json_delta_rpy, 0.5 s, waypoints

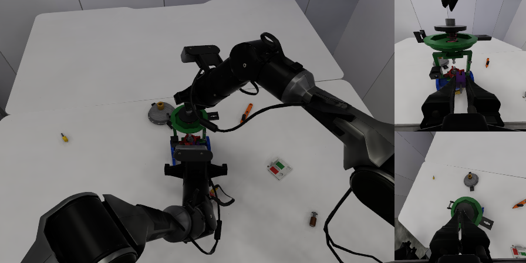R 444 15 222, 35 47 -81, 41 -85 -32, 0. L 397 7 99, 94 -10 -32, -10 -99 -1, 18. Camera 14 44 688, 60 -6 -80, -10 -99 0

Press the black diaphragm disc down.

{"right": {"position": {"x": 1.5, "y": 3.0, "z": -0.7}, "rotation": {"roll": -0.5, "pitch": -1.0, "yaw": 1.0}}, "left": {"position": {"x": 11.5, "y": 10.7, "z": 0.3}, "rotation": {"roll": -0.8, "pitch": -3.0, "yaw": 7.6}, "grip": 0.00}}
